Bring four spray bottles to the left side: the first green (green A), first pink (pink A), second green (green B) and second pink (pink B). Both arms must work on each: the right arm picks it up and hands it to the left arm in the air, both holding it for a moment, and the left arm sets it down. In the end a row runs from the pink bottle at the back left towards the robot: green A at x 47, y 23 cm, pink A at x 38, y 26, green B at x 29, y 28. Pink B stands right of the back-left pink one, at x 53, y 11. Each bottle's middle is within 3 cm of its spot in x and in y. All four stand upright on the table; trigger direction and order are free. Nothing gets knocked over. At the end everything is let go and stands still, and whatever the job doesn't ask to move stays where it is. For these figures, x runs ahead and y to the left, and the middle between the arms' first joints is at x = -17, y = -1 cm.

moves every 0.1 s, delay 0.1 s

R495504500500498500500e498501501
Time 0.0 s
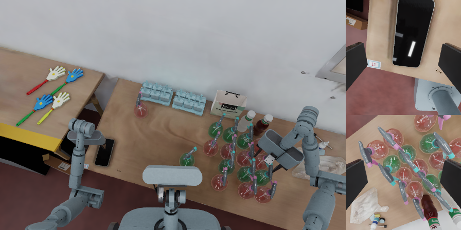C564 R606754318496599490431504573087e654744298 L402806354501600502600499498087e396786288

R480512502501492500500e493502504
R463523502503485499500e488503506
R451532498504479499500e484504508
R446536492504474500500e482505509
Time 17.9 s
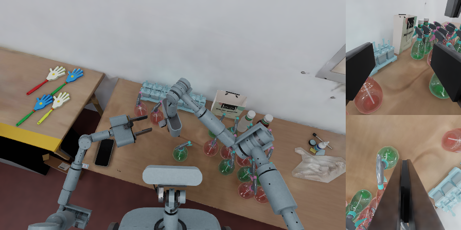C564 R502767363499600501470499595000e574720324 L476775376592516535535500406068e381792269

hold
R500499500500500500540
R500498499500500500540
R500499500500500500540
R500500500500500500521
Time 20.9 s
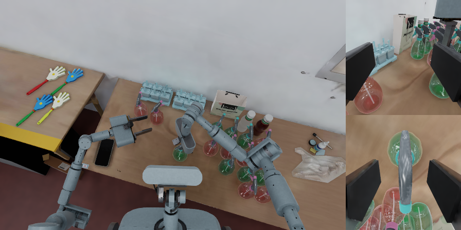C564 R518794351500600499466501594047e593746317 L475775376592516535535499406068e381792269

R500500500500500500461
R500500500500500500479
R500500500500500500486
R500500500500500500487
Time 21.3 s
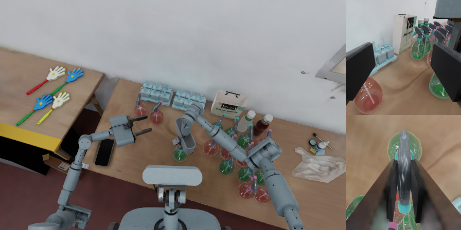C564 R518794351500600499466501594014e592745318 L475775376592516535535499406068e381791269

R500500500500500500487
R500483500500501500490 L509490493500502500500
R500465500500503500490 L518481487500505500500
R497456505501505500490 L523475484501506500500
R494453507501505500490 L523473483501505500500
R490452510501506500490 L524473482500506500500
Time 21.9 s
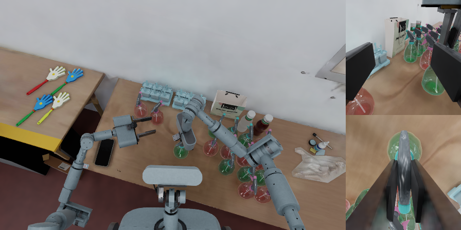C564 R518780352500600500471500596014e590739320 L482768370594517529529499404068e382791272

R488454513500506500490 L524474483500506500500
R487454513500505500490 L524474485501506500500
R487454513501506500490 L525474486501506500500
R490453510501506501490 L529473491501505500500
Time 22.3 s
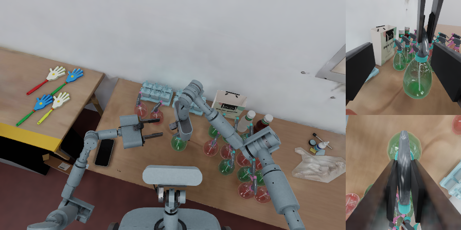C564 R514761358500600500479500598014e582725324 L492758362596517520521500402068e385789279

R493452507500506501490 L533473495500505500500
R496456504500506500490 L534475499500506500500
R498460501500506500490 L532477503501506500500e530489529
R499469500500503500490 L526481504501503500500e531493519
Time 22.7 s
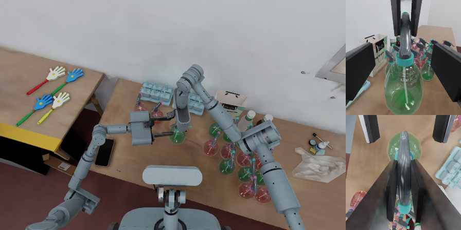C564 R512742360500600500488500599014e576711326 L506747360598517512512500401068e392785289

R499476500e500476501 L521484503
R500487500e503485501 L511492501
R501496501 L503497500
hold
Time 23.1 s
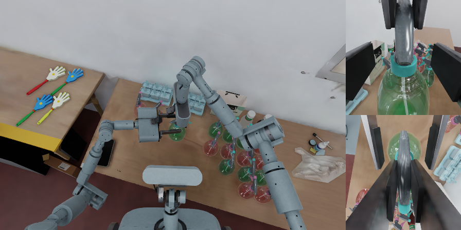C564 R511733360499600500489500599014e575703326 L513742360598517511511501401068e400783293

hold
hold
L500500500500500500460
L500500500500500500460
L500500500500500500460
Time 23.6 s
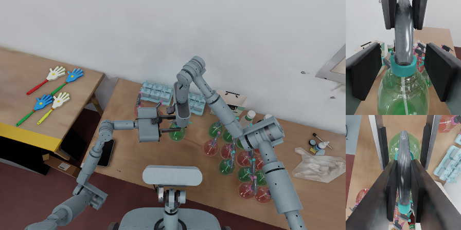C564 R511733360499600500490500599014e575703326 L513742360598517511511501401042e400783293

L500500500500500500467
L500500500500500500471
L500500500500501500471
L500500500500500500471
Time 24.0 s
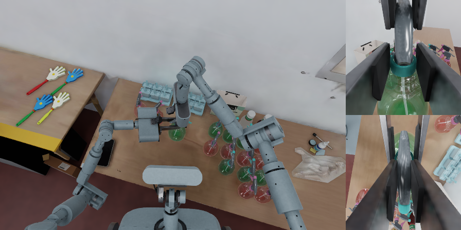C564 R511733360499600500490500599014e575703326 L513742361598517510511501401029e400783294

hold
hold
hold
hold
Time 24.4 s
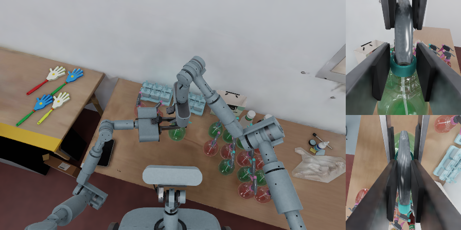C564 R511734360499600500489500599014e575703326 L513742361598517511511501401029e400783294

R500499500500500500540
R500498500500500500540
R500489500500500500530
R500479500500500500509
R499469500
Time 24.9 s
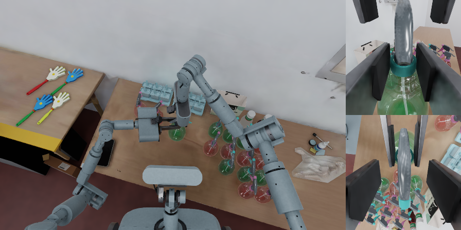C564 R512731361500600500491500600054e574701326 L513742361598517511511501401029e400783294

R499462500
R500476500
R500493500e503491500
Re504496501
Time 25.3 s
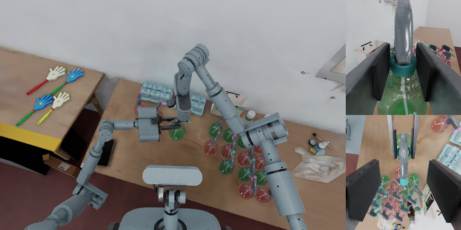C564 R511720360500600500490500600054e572692325 L513742361598517511511501401029e400783294

hold
hold
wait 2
L495506507499498499490e498502497
L479522526499493497490e492509484
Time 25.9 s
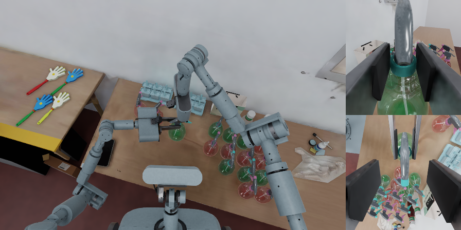C564 R512720360500600500490500599054e573692325 L512743361598517511511500401029e400784292

L456544548499485495490e485516469
L431568561498478495490e479520455
L410588560498474498490e477520447
L396597550498472501490e477516445
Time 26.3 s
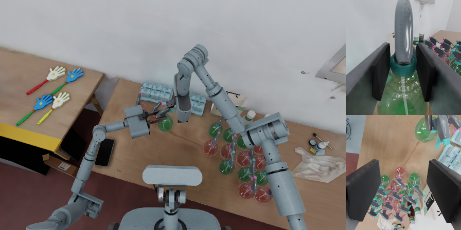C564 R512720360500600500490500599054e573692325 L491764383593511536536499407029e393790280

L394595535497473504490e479512448
L408580519497479506490e483507458
L441550506499487505490e490503474
L476519501500495502490e496501489
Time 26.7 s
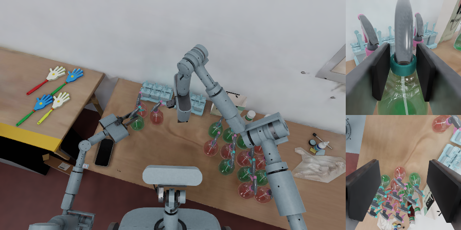C564 R512720360500600500490500599054e573692325 L452799398574517565566500425029e385794262

L495504499
hold
hold
hold
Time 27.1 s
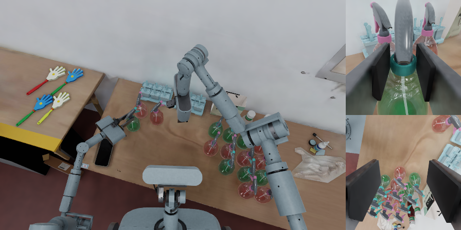C564 R512720360500600500490500599054e573692325 L448802398573518566567501426029e384795259

L500501500
L500502501
L500503500
L500503500
L500502500
L501502500
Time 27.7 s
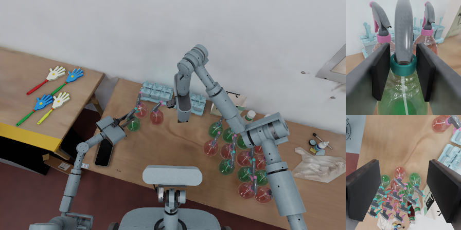C564 R512720360500600500490500599054e573692325 L448802398573518566567501426029e384795259

L500502500
L500503500
L500503500
L500502500
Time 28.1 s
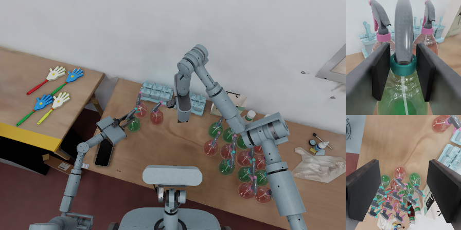C564 R512720360500600500490500599054e573692325 L448803398573517566567501426029e384795259

L500503500
L500503500
L500503500
L500500500
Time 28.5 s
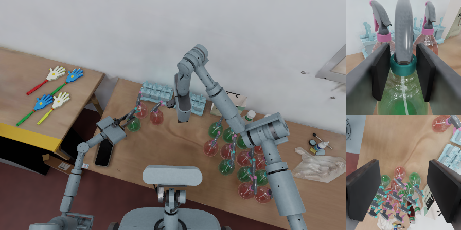C564 R512720360500600500490500599054e573692325 L448803399573517566567500426029e384795259

L500500500
hold
hold
R502502502501499500500e503502501
R509509509501495501500e512507504
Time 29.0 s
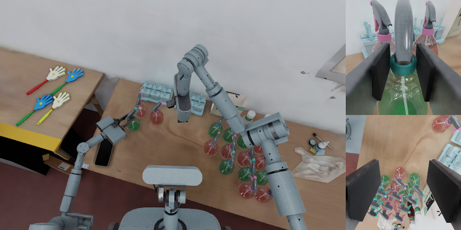C564 R512720360500600500490500599054e574692325 L448803399573517566567500426029e384795259

R519518516502491501500e524513507
R528528521503487501500e535520509
R535537523503483500500e544525508
R543545521503481499500e551529506
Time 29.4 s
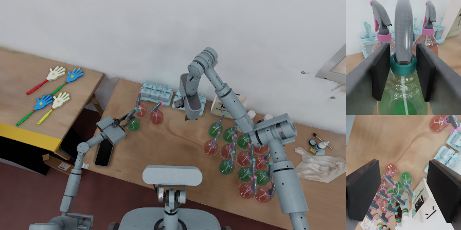C564 R521729367498600504473496596054e585698327 L448803399573517566567500426029e384795259

R547552516502479499500e556532503
R550558509501477498500e559533498
R552560501500477498500e560532493
R551560492498476497500e558531489
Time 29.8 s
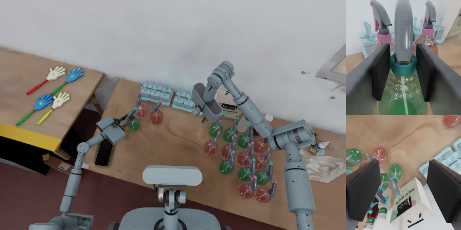C564 R540751372498600506443494582054e608710327 L448803399573517566567500426029e384795259

R547557485497478497500e552527486
R541552481497480498500e547523484
R535544480497483499500e540518484
R526533482497488499500e529513487
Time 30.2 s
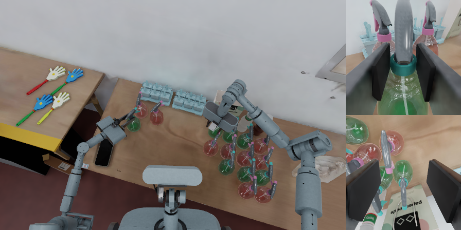C564 R558773365499600502419498559054e628721321 L448803399573517566567500426029e384795259

R515519488498493499500e516507492
R506507495e506502497
R501501499
hold
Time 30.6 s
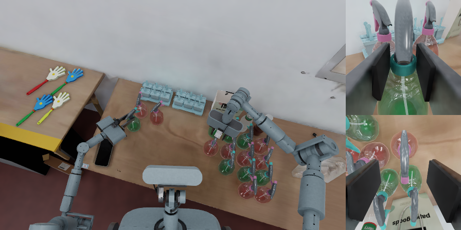C564 R563780361500600500414500551054e635724317 L448803399573517566567500426029e384795259

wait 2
R500514500e501507498
R499541500500499500500e501519494
R499547499e501522493
R500525497e500512496
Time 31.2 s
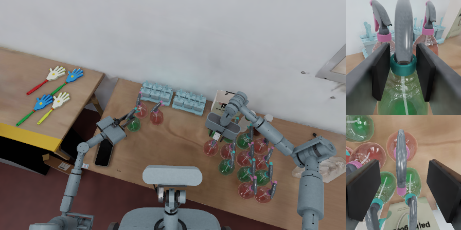C564 R562790361500600500413500550054e635728316 L448803399573517566567500426029e384795259

R500505499
hold
hold
hold
R500500500500499500460 L500500500500500500539
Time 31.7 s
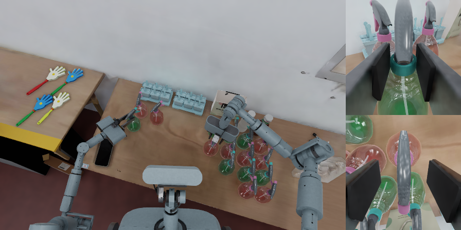C564 R562794360500600499413500550054e635730315 L448803399573517566567500426029e384795259

R500500500500499500460 L500500500500500500539
R500500500500500500461 L500500500500500500529
R500500500500500500480 L500500500500500500508
R500500500500500500487
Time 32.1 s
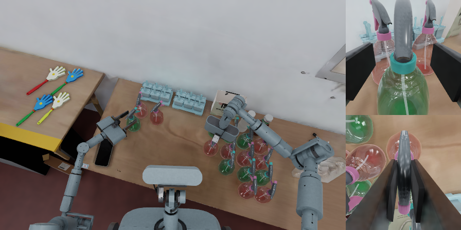C564 R562794360500600499413500549014e635730315 L448804399573517566567501426067e384795259

R500500500500500500487
R500500500500500500487
R499492500500502500490 L490491491
R499483500500504500490 L481482481
R486476500500509500490 L476476474500501500500
R473472499500513500490 L476474470500503500500
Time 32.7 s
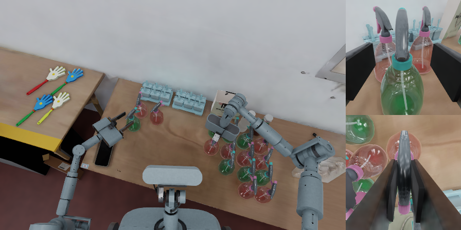C564 R562790360500600499416501555014e633729316 L443799393573517566567500426067e380794255

R462471499501514501490 L491473472500507500500
R459472499501515500490 L507473475500510500500
R456471499500514500490 L523471477500511500500
R453470499500514501490 L534470478500512500500
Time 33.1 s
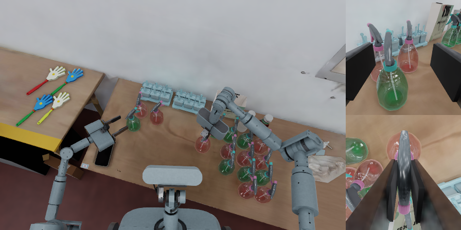C564 R546778360500600499430501571014e620724322 L441788382580517557558500419067e372792252

R452470498500515501490 L539469478501512500500
R452470498500515500490 L538469478501511501500
R453471498500514500490 L539470478500511500500
R453470498500514500490 L539470478500512500500
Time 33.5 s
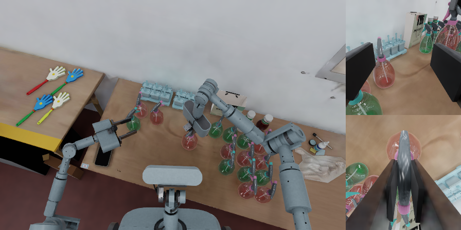C564 R527766361500600499448500586014e601717326 L457775372589517543543500410067e369790258

R453470498500514500490 L539469479500512500500
R452470497500514500490 L539469480501511500500
R453470497500515500490 L540469487501511500500
R454470497501515500490 L542469493500512500500
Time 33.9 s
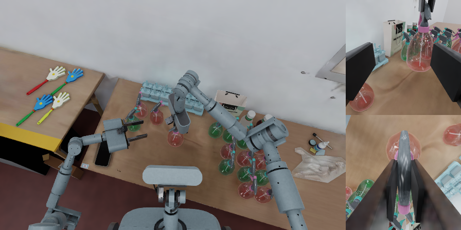C564 R508753361500600499469501595014e580707326 L474762362595517527527500404067e371788269

R461473498501515500490 L539471499501512500500
R468477498500514500490 L535474503501512500500
R481483498500508500490 L527480504500507500500
R492486498 L520485504e519498516
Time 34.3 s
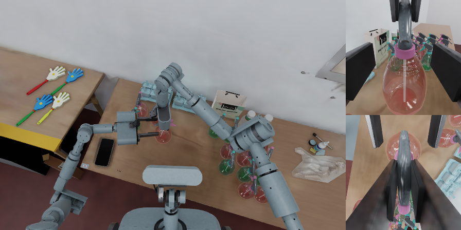C564 R493743361500600500489500599014e564697323 L489752361598517511511500401067e377783286

R498493500 L510493501e514502504
R499498500 L503497500
hold
hold
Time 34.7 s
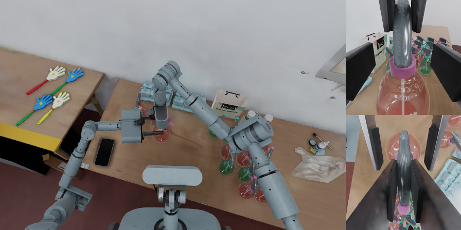C564 R492741361500600500490500600014e562694322 L493749361598517509510500400067e382783289

L500500500500500500460
L500500500500500500460
L500500500500499500460
L500500500500499500467
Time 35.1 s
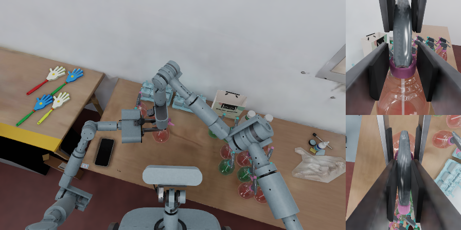C564 R492741361500600500490500600014e562694322 L493749361598517510510500400031e382783289

L500500500500500500471
L500500500500500500471
L500500500500500500471
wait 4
R500499500500500500540
R500498500500500500540
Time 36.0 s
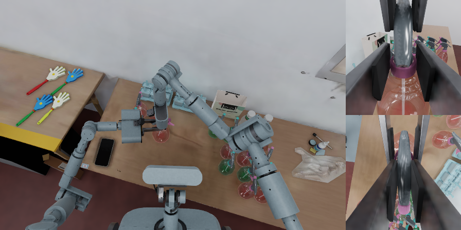C564 R492740361500600500490500600019e562694322 L493749361598517510510500401029e382783289

R500489500500500500530
R500480500500500500509
R500469500
R500463500
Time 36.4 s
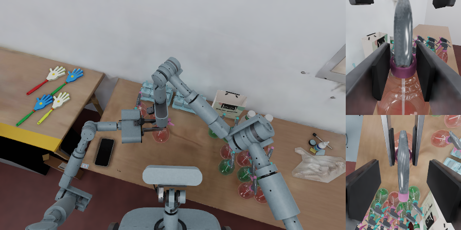C564 R492734361500600500491500600055e561690321 L493749361598517510510500401029e382783289

R499476500
R499493500
hold
hold
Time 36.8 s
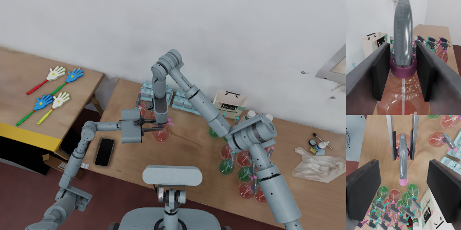C564 R492726361500600500491500600055e559683319 L493749361598517510510500401029e381783288

L495506504500499499490e499503494
L480522513500494497490e495510479
L460545523499489496490e491517460
L441566526498484497490e488519445
L426580523498480498490e486518435
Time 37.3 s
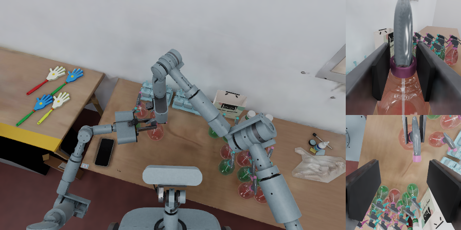C564 R492726361500600500491500600055e559683319 L485758367597514518518500402029e379787281

L418588514498479501490e486513432
L418585504498481503490e487507438
L431569496498485504490e490503450
L455543495498490503490e494500469
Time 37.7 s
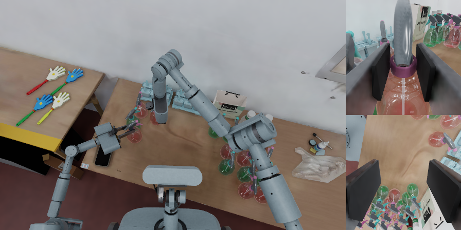C564 R492726361500600500491500600055e559683319 L452792376588514545546500411029e373792254

L483517497499496501490e498500487
L497503499
hold
hold
